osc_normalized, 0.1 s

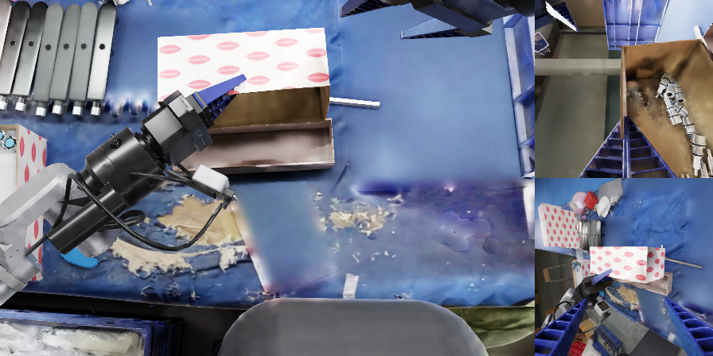R 445 -90 307, 16 64 -75, 5 -76 -64, 99. L 427 73 172, 59 -80 -4, -6 1 -100, 3. Camera 161 8 865, 19 4 -98, 1 -100 -4

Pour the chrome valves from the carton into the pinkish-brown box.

[0.000, 0.000, 0.000, 0.000, 0.000, 0.000, -0.93, -0.048, -0.005, -0.002, 0.007, -0.095, 0.000, 1.00]
